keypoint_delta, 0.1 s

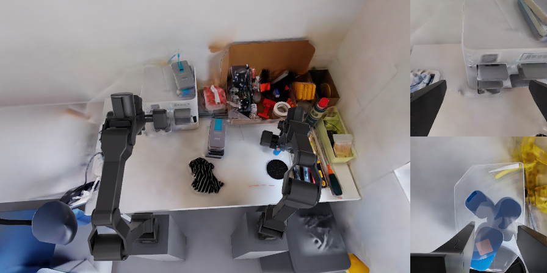R 306 888 450, 7 97 24, 96 0 -29, 35. L -226 663 468, 0 64 77, 100 -2 1, 85. Camera 940, -1 87 50, 100 2 0

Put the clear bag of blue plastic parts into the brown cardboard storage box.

R500488500533500490467500510 L500500500504500500495500500
